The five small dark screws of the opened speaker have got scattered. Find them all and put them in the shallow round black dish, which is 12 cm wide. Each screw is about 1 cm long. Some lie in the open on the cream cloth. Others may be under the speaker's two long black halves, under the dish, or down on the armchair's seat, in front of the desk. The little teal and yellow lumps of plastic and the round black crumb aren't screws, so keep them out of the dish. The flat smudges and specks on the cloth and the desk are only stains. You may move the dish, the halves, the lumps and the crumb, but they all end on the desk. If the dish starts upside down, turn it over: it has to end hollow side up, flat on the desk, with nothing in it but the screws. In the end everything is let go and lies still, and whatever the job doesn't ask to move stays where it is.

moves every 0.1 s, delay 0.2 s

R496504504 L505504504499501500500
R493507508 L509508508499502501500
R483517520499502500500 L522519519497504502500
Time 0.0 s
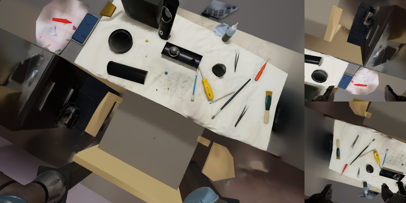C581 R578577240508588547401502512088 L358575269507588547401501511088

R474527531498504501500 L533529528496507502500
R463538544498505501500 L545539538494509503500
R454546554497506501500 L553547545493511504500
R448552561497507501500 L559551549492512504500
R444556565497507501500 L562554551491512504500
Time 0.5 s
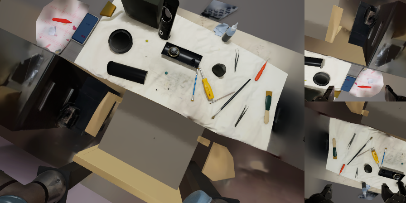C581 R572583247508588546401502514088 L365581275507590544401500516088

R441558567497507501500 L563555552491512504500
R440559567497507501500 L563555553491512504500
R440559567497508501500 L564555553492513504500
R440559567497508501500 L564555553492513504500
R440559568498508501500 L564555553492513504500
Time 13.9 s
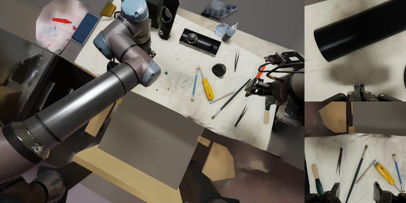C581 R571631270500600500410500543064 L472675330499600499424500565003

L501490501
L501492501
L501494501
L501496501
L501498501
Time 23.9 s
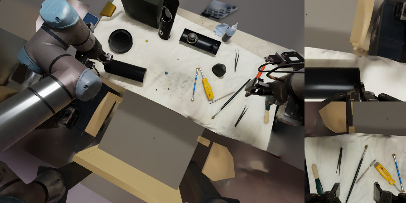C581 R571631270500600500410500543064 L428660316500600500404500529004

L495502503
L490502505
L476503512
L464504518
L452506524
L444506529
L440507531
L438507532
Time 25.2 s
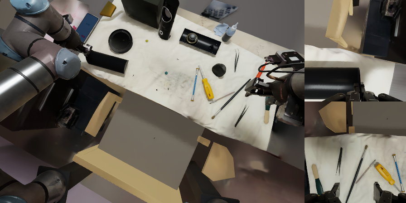C581 R571631270500600500410500543064 L404663328500600500404500529004

L492522504
L496518501500500500516
L497513500500500500516
L499509500500500500516
L499506500500500501516
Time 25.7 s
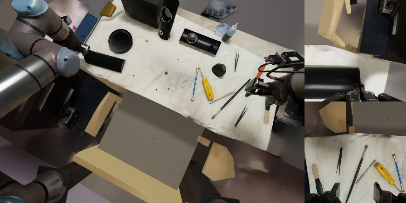C581 R571631270500600500410500543064 L399668331500600500404500529004

L499504500500500501505
L499503500
hold
hold
hold
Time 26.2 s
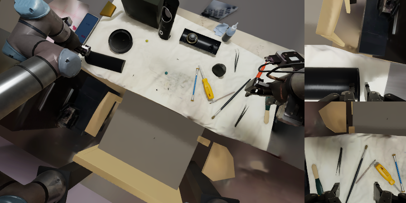C581 R571631270500600500410500543064 L398670331500600500404500529020

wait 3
L501493499
L500487499
L509475496500501499500
L518463493
L541470484500503499500
L561480475500505500500
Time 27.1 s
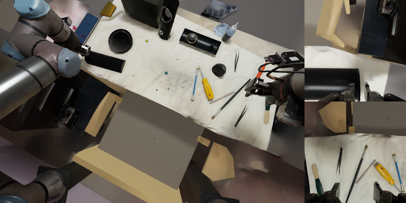C581 R571631270500600500410500543064 L399669331499600500404500529020

L578491468500506500500
L588499463500506500500
L592504459500507500500
L595506458500507500500
L595506458501507499500
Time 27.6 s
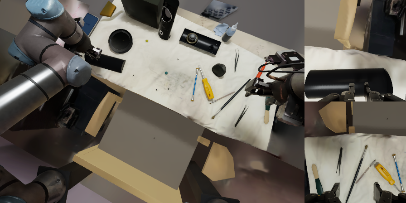C581 R571631270500600500410500543064 L417664323500600499406500534020

L595508458500507500500
L584512463500506500500
L574514468500505500500
L554520477500504499500
L538526484
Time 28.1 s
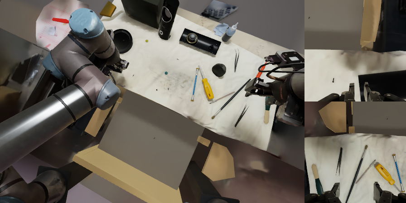C581 R571631270500600500410500543064 L445666311499600500409500540020

L523528491
L513528495
L506521497
L503514498
L501508499
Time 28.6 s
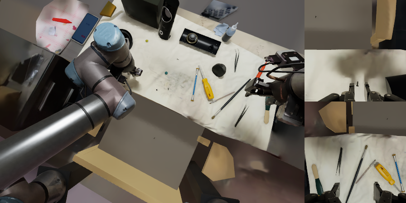C581 R571631270500600500410500543064 L456673306500600500410500543020

L501504500
L500502500
hold
hold
hold
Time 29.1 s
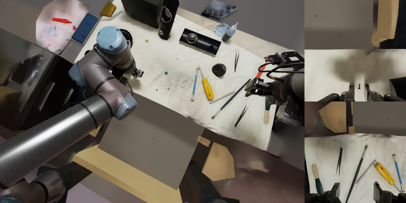C581 R571631270500600500410500543064 L457676306500600500410500543020

hold
L499502500
L498504499
L498506499500500501493
L498507500500500501493
L499507500500500500492
L499506500
L500504500
L500503500
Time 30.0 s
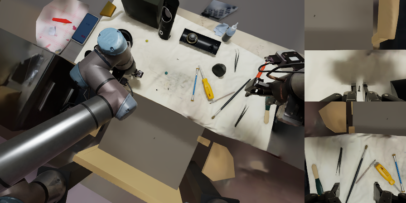C581 R571631270500600500410500543064 L456677306500600500410500543013

L500502500500500500488
L500501500500500500488
L500501501500500500488
hold
hold
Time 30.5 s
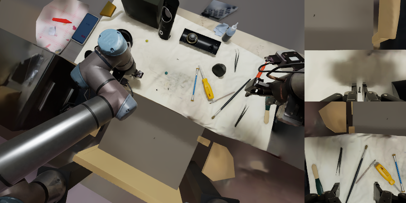C581 R571631270500600500410500543064 L456678306500600500410500543008

hold
L499494500
L499487500
L497470506500502501497
L496453512501504500497
L489455537501514500497
L482464559501524500497
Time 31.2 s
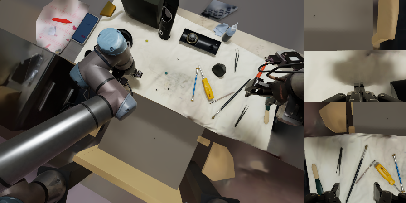C581 R571631270500600500410500543064 L456676306500600499410500544004

L475476578500532500497
L470487591500537500497
L467493597500540500497
L466496601500541500497
L468501593500539500497
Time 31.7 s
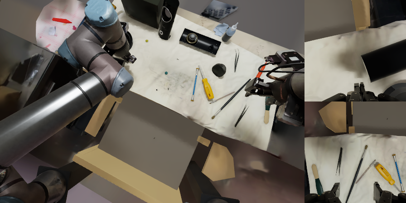C581 R571631270500600500410500543064 L451666324500600500423500564004

L470506585500536500497
L478513562500526500497
L485518542500517500497
L491515524500510500497
L495511513500505500497
